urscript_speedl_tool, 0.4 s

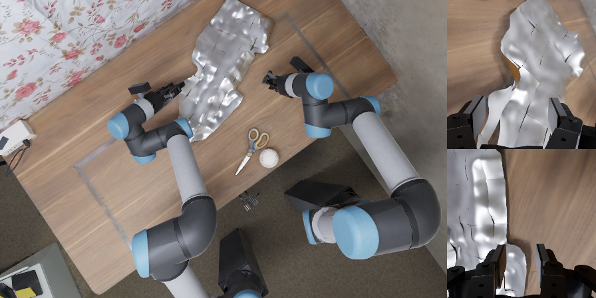R 168 1276 309, -40 89 23, 75 46 -47, 28. L -171 1306 312, 57 55 61, 72 -69 -5, 55. Camera 1429, 0 100 6, 100 0 0

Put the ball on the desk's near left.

speedl(in_tool([-0.029, 0.029, -0.168, -0.47, 0.01, -0.05]), a=5) # right
rq_move(171) # right
speedl(in_tool([0.000, 0.000, 0.000, 0.00, 0.00, 0.00]), a=5) # left
rq_move(90) # left
